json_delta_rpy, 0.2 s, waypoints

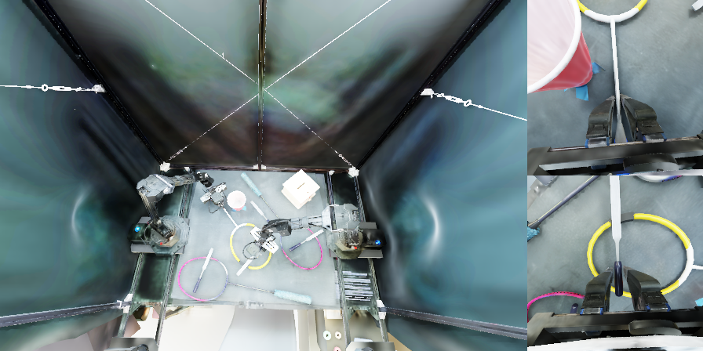R -62 -16 52, -31 24 -92, 66 75 -3, 17. L 184 218 14, -43 -35 -83, -63 78 -1, 7. Camera -234 -14 1242, 45 -1 -89, 2 -100 2

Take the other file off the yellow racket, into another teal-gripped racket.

{"right": {"position": {"x": -30.4, "y": -32.9, "z": 30.2}, "rotation": {"roll": 1.1, "pitch": -0.3, "yaw": -10.6}, "grip": 0.00}, "left": {"position": {"x": 0.1, "y": -0.1, "z": -0.1}, "rotation": {"roll": 0.0, "pitch": 0.0, "yaw": -0.1}, "grip": 0.00}}
